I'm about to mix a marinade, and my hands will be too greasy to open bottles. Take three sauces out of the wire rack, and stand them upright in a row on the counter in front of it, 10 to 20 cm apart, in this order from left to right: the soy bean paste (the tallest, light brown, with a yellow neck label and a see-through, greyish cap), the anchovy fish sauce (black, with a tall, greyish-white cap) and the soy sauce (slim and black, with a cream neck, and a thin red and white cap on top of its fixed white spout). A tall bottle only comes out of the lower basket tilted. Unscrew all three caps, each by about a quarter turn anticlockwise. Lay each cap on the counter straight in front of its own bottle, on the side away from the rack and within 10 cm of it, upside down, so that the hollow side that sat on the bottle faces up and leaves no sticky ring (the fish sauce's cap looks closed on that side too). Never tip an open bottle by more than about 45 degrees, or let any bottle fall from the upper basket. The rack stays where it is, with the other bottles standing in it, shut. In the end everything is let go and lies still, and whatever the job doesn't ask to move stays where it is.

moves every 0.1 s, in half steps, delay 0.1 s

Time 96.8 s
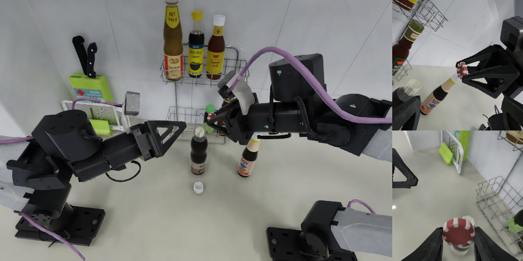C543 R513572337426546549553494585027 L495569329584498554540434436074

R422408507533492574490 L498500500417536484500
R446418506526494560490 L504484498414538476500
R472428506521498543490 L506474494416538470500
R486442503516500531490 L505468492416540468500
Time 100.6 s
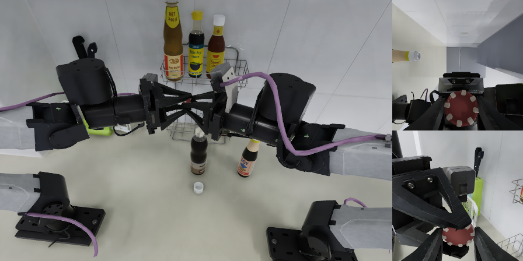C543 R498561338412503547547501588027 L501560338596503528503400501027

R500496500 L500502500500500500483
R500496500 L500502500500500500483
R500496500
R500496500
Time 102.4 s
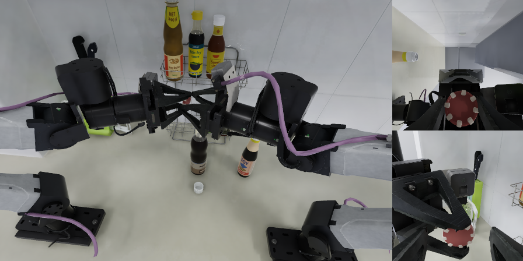C543 R498560338412501547547500588055 L501559338596502528502400501027

R498508500 L500508500
R498508500 L500508500
R510508495 L500506500
R519508491 L500506500
R539508479 L490512505
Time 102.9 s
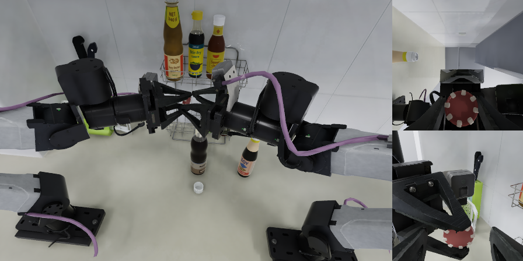C543 R499559337412501547547500588055 L501559338596502528502400501027

R552516470 L483516509
R562526474493504492500 L482532507507502510490
R563530480491506491500 L484538501515504515490
R547520511487520487500 L514554477532508530490
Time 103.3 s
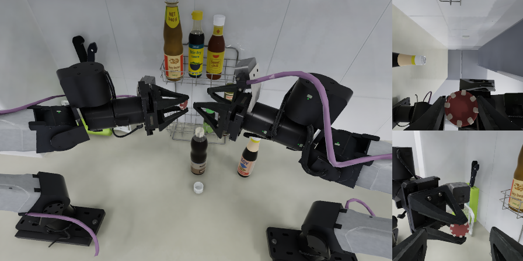C543 R508554333413495549549499587055 L499563340595505530505400501027

R533514542483530483500 L541570457547510545490
R520502565481540483507 L563580448558510554490
R521486579483548485507 L567584453564506560490
R528476582485554487506 L566576472570502557490
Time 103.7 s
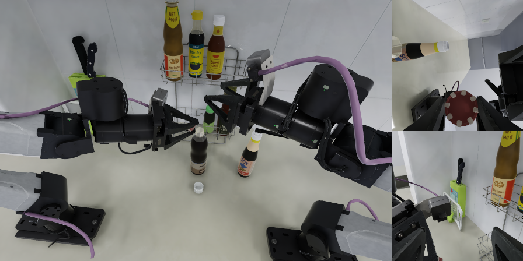C543 R513552337420500559559500580060 L506576331595521522525405482027

R532474584487556489500 L567564481574502555490
R531476576487552489500 L570560491574506553490
R531480570487550491500 L574564495572508553490
R526490552489540491500 L578574503568514554490
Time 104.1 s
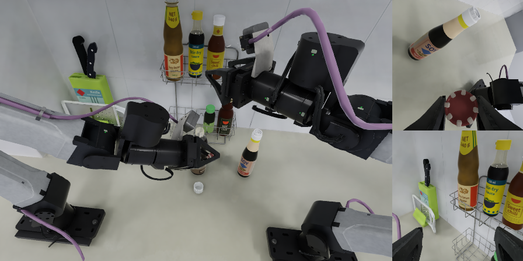C543 R515546349437507577577500563064 L518592323587542525549427452027

R522492537492530495500 L580578505564520556490
R517502521494520496500 L585584512560526558490
R511508513494512496500 L587586514558532558490
R507510508494506496500 L587592512554534561490
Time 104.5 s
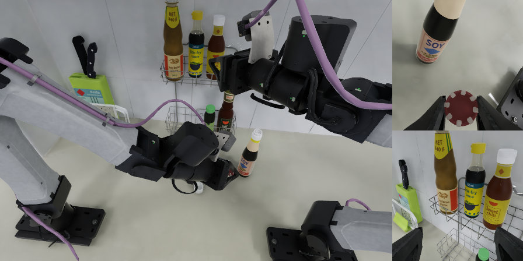C543 R518543354447510585585499553064 L530605322577557529558456432027

R502508506496504498500 L581600509552536563490
R500504504 L555600506541530549490
R500502504 L530600506531522538490
R500502504 L503586508520512525490
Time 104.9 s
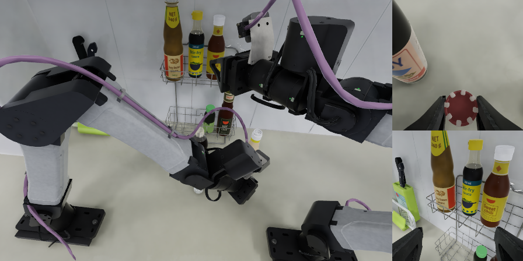C543 R519544355449512585586499551064 L545623323564570531551491415027

L503568508513506513490
L508538505508504503490
L512522505506502498490
L508514505
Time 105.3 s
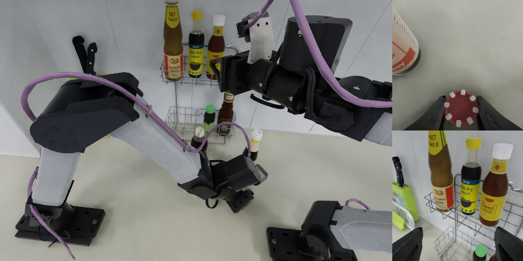C543 R519544355450512586586499550064 L544634324559574532548500412027

L504510504
L502510504
L498510504
L498512504
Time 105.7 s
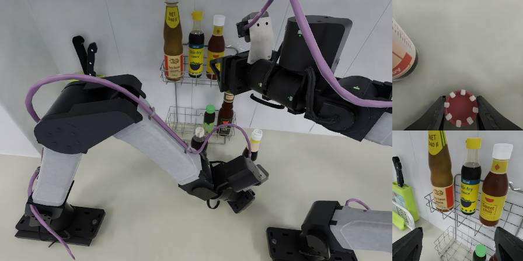C543 R519544355450512586587499550064 L545635324561573532548499412027

L496512504
L496512502
L498506502
L498504502
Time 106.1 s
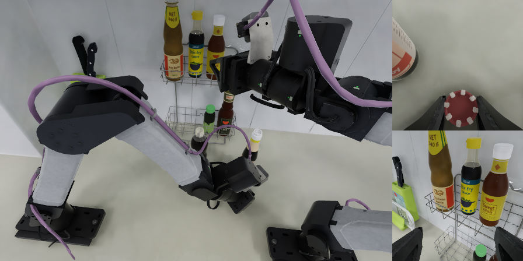C543 R519544355450512586586499550064 L545635324560572533548501412027

L498504500
L498504500
L498504500
L498504500
L498504498
L498504500
L498504500
L498504500
L498504500
L498504500500500502528
L498504500500500502528
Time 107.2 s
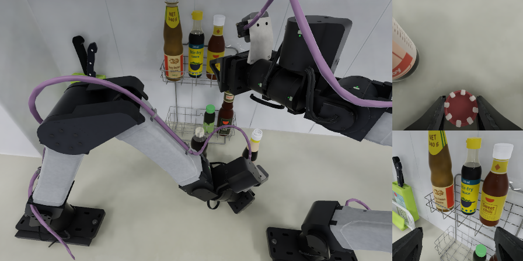C543 R519544355450512586586499550064 L546635324560572534548501412030

L498504500500500502522
L496504498
L496504498
L496504498
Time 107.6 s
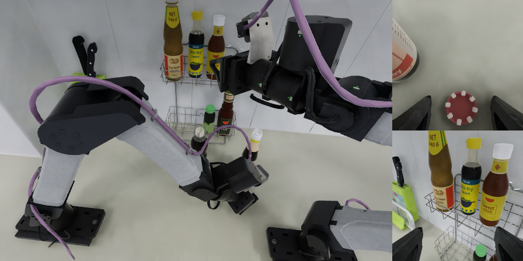C543 R519544355450512586586499550064 L546635325560572534548501412054

L494492496
L492478495
L469456492498498504500
L447432489496498506500
L403414486493494509500
L379400488490490507500
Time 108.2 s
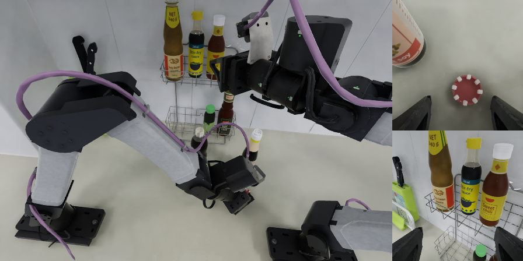C543 R519544355450512586586499550064 L539634324555576534548504412054

L363396489488486505500
L355402490488484505500
L349412492488482507500
L343418496487480509500
